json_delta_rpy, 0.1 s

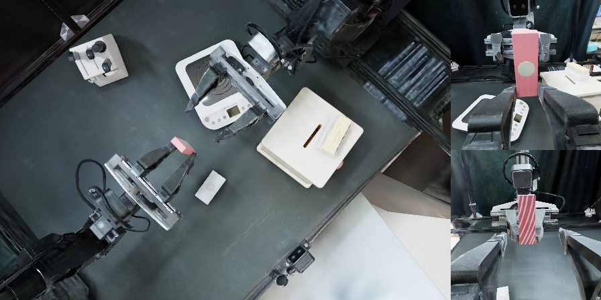R 0 -39 232, 1 99 12, 100 -1 0, 58. L -6 17 204, 0 -99 10, -100 0 1, 24. Camera -103 15 717, 10 -9 -99, -70 -71 0

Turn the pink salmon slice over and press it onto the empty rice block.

{"right": {"position": {"x": -0.3, "y": 6.4, "z": 1.5}, "rotation": {"roll": 0.4, "pitch": 0.1, "yaw": -0.3}}, "left": {"position": {"x": -0.3, "y": -0.6, "z": -0.5}, "grip": 0.00}}
